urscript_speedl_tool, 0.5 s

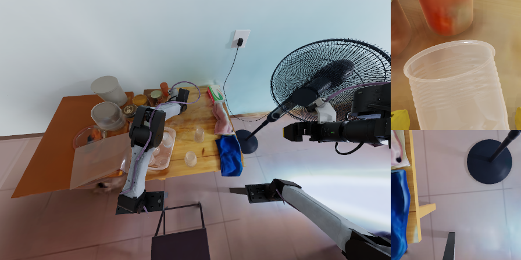R 406 363 189, -2 89 45, 100 -1 6, 94. L -134 614 543, -40 58 71, 88 3 48, 73. Camera 638, 3 89 46, 100 -3 0

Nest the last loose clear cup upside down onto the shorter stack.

speedl(in_tool([0.000, 0.000, 0.000, 0.00, 0.00, 0.00]), a=5) # right
rq_move(0) # right
speedl(in_tool([0.000, 0.000, 0.002, 0.00, 0.01, -0.01]), a=5) # left
rq_move(102) # left
